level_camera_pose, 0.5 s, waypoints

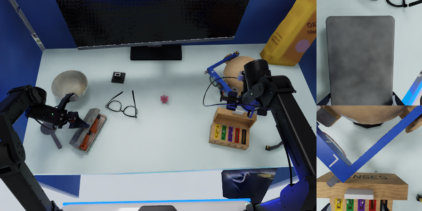R 283 700 358, 6 96 27, 98 0 -20, 53. L -284 810 337, 71 70 -2, 67 -69 -27, 60. Camera 864, 0 89 46, 100 0 0
R571675340506596527598500480053 L429702334571570498567431473060

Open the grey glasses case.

R571675340505596528598500480054 L429702333572569497566430473054
